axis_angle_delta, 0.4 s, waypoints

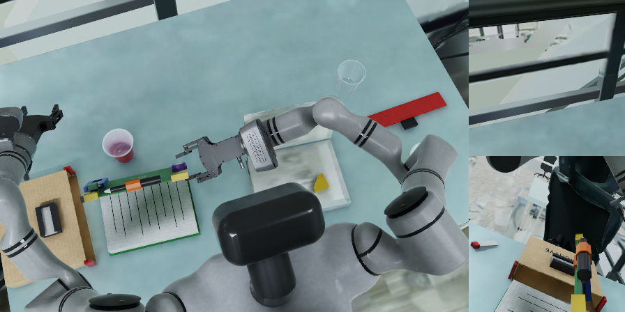R 312 58 179, 9 91 -41, 91 9 40, 47. L 523 328 209, 79 -20 -58, -26 -97 -1, 64. Camera -68 83 1194, 34 -12 -93, -32 -95 0

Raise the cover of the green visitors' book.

right position: 5.9 -0.7 1.0; rotation: -0.39 0.84 -0.37 21.1; gripper: 4.6
